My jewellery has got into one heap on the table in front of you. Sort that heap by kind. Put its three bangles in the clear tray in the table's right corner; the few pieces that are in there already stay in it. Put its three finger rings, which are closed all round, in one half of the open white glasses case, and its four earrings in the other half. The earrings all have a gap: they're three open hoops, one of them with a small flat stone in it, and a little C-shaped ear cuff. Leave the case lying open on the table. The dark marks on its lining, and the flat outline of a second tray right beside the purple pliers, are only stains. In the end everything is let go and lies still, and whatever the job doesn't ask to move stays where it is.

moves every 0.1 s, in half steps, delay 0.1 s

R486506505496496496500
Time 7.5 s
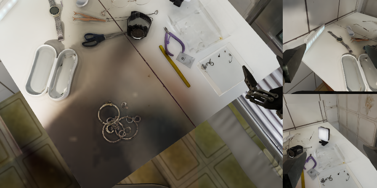C574 R582665319471527592595500530089e601675166 L417669315522529593597497477088e409676159

R474512509492494494500
R443524523483486487500e593460549
R419534530475480479500e656402578
R397544531469474474500
R389554530465470472500
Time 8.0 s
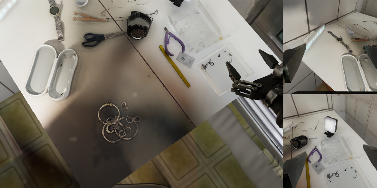C574 R568671325466545582591496540089e620656182 L417669315522529593597497477088e409676159

R391556518464470470500e634284701
R402554507466472468500
R407552483468472466500
R414570464460472458500e408158739
R390578433456468456500e367254725
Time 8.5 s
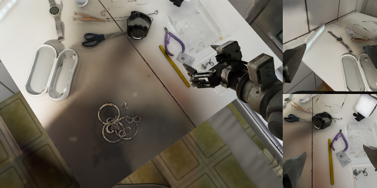C574 R545682325462572558580494560089e637600226 L417669315522529593597497477088e409676159

R373572412458464462500e350340696
R387558404466466470500
R407548409471474475500
R420538420475478479500
R435532433479480483500e377456568
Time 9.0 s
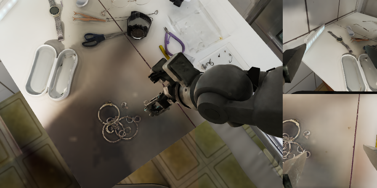C574 R519696303474594523562498579089e607567262 L417669315522529593597497477088e409676159

R456522456487486489500e398458541
R473514475494492490500
R490506491496496494500
R496502498
hold
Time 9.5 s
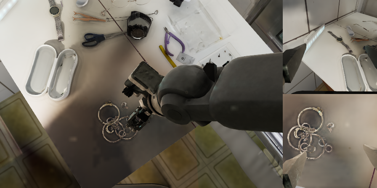C574 R512699296478597515556500583089e591561270 L417669315522529593597497477088e409676159

hold
hold
R482512503500502500460
R464520510500504498460
R441532517498504496460e414510546
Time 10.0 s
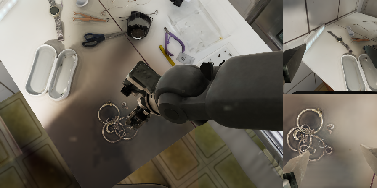C574 R509701297480597515557500582062e586563273 L417669315522529593597497477088e409676159

R425540524498506496460e401522555
R437534521498504496465
R455526512498502498477
R478512507500502500490
R492504502e500512508
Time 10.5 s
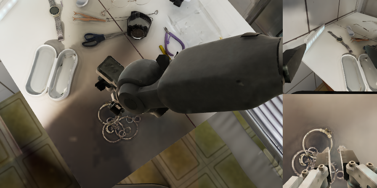C574 R497708301482598514560500580017e572566281 L417669315522529593597497477088e409676159

Re506508504
hold
hold
hold
R498518502
R498538500
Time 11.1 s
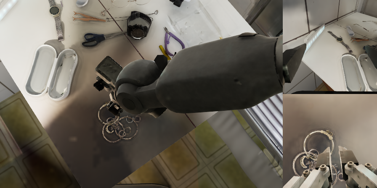C574 R496709301482597514560500580016e572569283 L417669315522529593597497477088e409676159

R500550498
R502552496e506556530
R500538498e515552523
R498524492
R498512498498500500493
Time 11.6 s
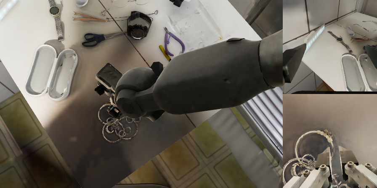C574 R496719301482597514560500580016e572578288 L417669315522529593597497477088e409676159

R500508500500500500493
R500506500500500500487e510516505
R500504498500500500491e510514503
R500502496
hold
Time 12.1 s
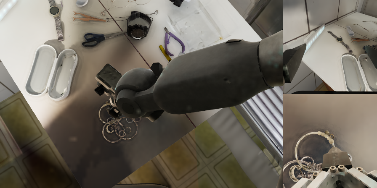C574 R496719301482597514560500580003e573580288 L417669315522529593597497477088e409676159

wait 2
R500494500
R500486502
R498444506
R498408508
R493430512
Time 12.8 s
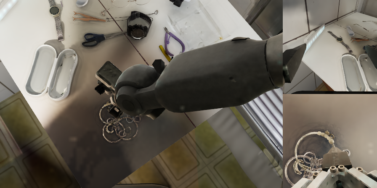C574 R497711301483598513560500580003e575576287 L417669315522529593597497477088e409676159

R494472508
hold
hold
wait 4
R516492505500502500498
R533482512500504500498
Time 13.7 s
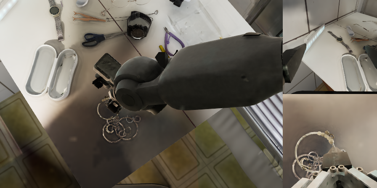C574 R497707302482597513561500580003e579571282 L417669315522529593597497477088e409676159

R572476528500508500498
R598476537500510500498e563462449
R622486546502514500498e567462443
R633492553504514498498
R637498551500516500498
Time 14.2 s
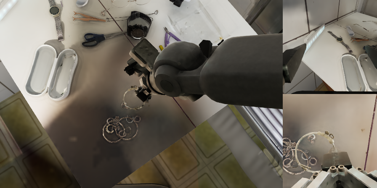C574 R521702311483597515566500575003e593566272 L417669315522529593597497477088e409676159

R635500549500514500498e559488447
R635500551500514500498e542482450
R639498553502514498498
R639498555502516498498
R635500551500514500498e526496467
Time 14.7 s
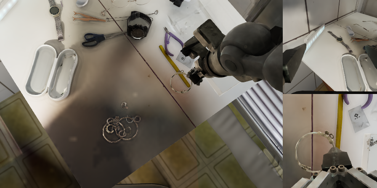C574 R554702322485598516574500568003e607565261 L417669315522529593597497477088e409676159

R633498551502514500498e511490477
R639498553502514496498
R614514544502512498498
R594530537502510500498
R553558517500506500498e484518537
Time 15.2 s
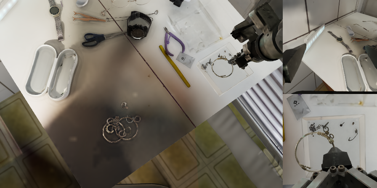C574 R582705333486597518579500561003e611567258 L417669315522529593597497477088e409676159

R526574509e472522549
R512566495498502496498
R506550496
R500526500500500500514
R498510502500498500513
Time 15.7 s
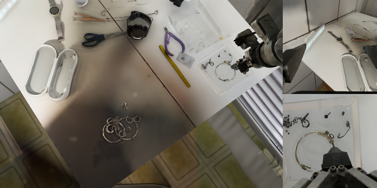C574 R585718333487598518581500558004e609571265 L417669315522529593597497477088e409676159

R500502506502500500511e484494509
R500500504e484494509
hold
hold
hold
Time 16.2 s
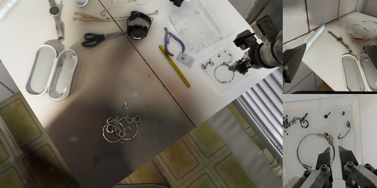C574 R585718333487597519581500558015e608570265 L417669315522529593597497477088e409676159

hold
R500482502500496500500
R500462502
R492436498500492498500
R482422493500486498500
R447444477502472500500
R418472462502462500500
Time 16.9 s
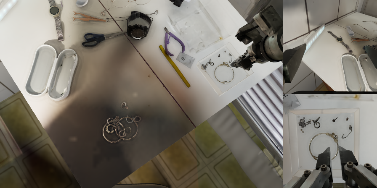C574 R582706332486597517575500566015e605564261 L417669315522529593597497477088e409676159

R387494442498454500500e460472508
R373496438500450500500e457478514
R369500435498448500500
R371502434498448500500
R371502434498448500500
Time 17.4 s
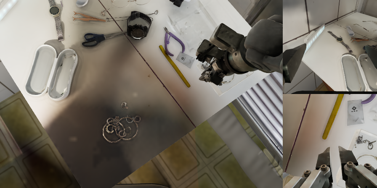C574 R551704317480598509538499593015e595558264 L417669315522529593597497477088e409676159

R372502432498450500500e459502528
R373502434500448500500e458506532
R370502432500448500500
R373510434498446500500
R377516436498446500500
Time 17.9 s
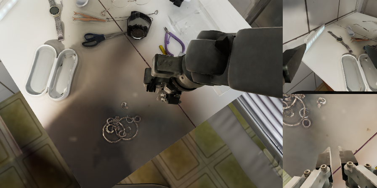C574 R519705302479598499493499600015e582559272 L417669315522529593597497477088e409676159

R401532449498456500500e457544552
R422542460500466500500e477562555
R444540471498480502500
R461530478498484500500
R482516493500492500500e499526518
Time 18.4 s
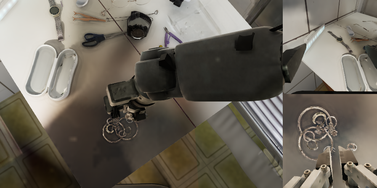C574 R502713293481598493466500594015e572566281 L417669315522529593597497477088e409676159

R492504496e512518509
R498500498
hold
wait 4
R500514498
R498526496
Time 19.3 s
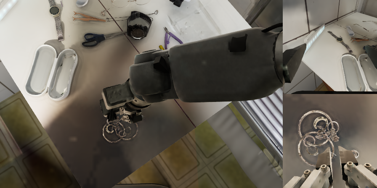C574 R501714292480598493465499593015e572570284 L417669315522529593597497477088e409676159

R500526496
R502522498e515532515
R500514502500500500494e521530513
R496508498498502502494
R498504500498500500487
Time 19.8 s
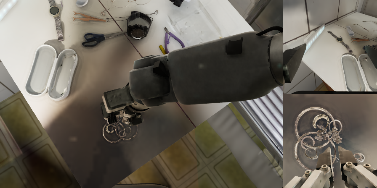C574 R501719292480598493464500593012e574575286 L417669315522529593597497477088e409676159

R500502502500500500490
hold
hold
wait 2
R506492500
R512484501
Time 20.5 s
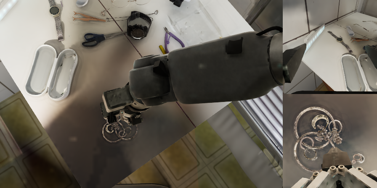C574 R501719292480598493464500593003e575574285 L417669315522529593597497477088e409676159

R514444501
R514410503
R506434508e530462466
R500474508
hold
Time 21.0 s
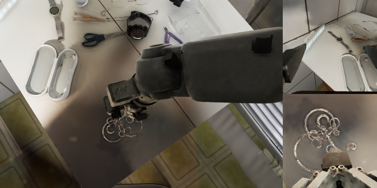C574 R504707292480598493465499593003e580567279 L417669315522529593597497477088e409676159

hold
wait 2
R514494507500506500498
R527486515500510500498
R558480535500518500498 L510504505496504502500e458466496
R581478548500524500498 L521506511494508506500e434452503
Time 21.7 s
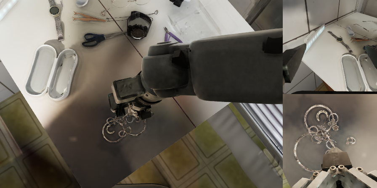C574 R509704294480598493470500596003e586566276 L417669315523529593597497477088e405673162

R603486563500532500498e562484455 L543520520487518513500
R612492568502534500498e560490455 L560526529483524515500
R618496570502532498498 L572522538481530519500e375426596
R616498568500530500498 L578526542477532521500e362396621
R616498570502532500498 L580532534475532525500
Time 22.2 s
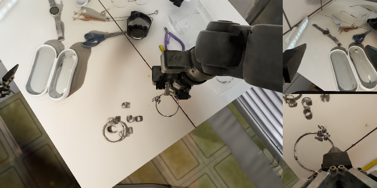C574 R536703309479598498496501600003e600565267 L433674323537547580589505455088e382657178

R620500572502532500498 L580530528477532525500
R618498570502530500498 L579528512477534523500e425346640
R618498570502530500498 L574528498477534523500e453368633
R614498568502530500498 L571532480477532527500e478386619
R614500568502530500498 L582532466473536529500e493358639
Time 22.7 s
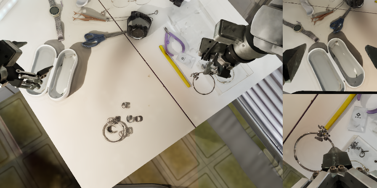C574 R562702324479598504520500598003e610568261 L451680325545565561575509434088e364633206

R568500543500518500498 L560526467477530525500e496368614
R554512531500516500498 L565534445472536533500e509328632
R556522533500518500498e516530507 L574542420466542542500e532276657
R549548528500516498498 L579550396462548550500e555252673
R525564513500510500498 L570558378461552560500e585226684
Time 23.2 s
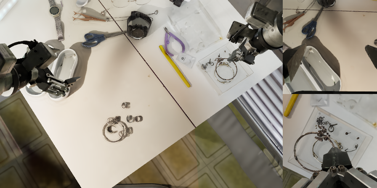C574 R581707335481598508538499592003e614574261 L474683317555572541558502419088e367617228

R504558500 L538558384465546564500e603226667
R502542500500504500498 L505558398469538566500e615242640
R500522502500502500514 L472546431481524555500e605290591
R500510502500500500512 L469522474492512532500e576372542
R500502504500500500510 L488506497499504510500
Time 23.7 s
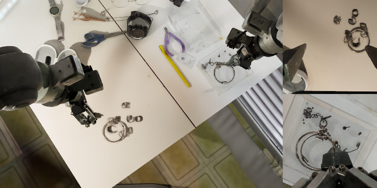C574 R581716335481598508541500591011e615579265 L484692298536592513534500406088e381585253

hold
hold
hold
hold
R498478502 L510508494500500502460
R498456500 L519518487498502504460
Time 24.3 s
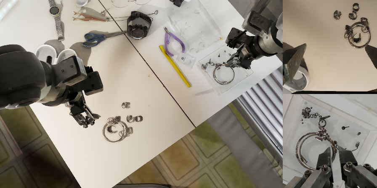C574 R581715335481598508541501591014e615578264 L483692299535593514534501406079e388580257

R500426502 L540540468494504508460e567470559
R502408502 L554554459495504512467e594466577
R504422506 L558564451495508516479
R504444506 L565570445495508514489
R504476498 L560560453495506512500e618500572
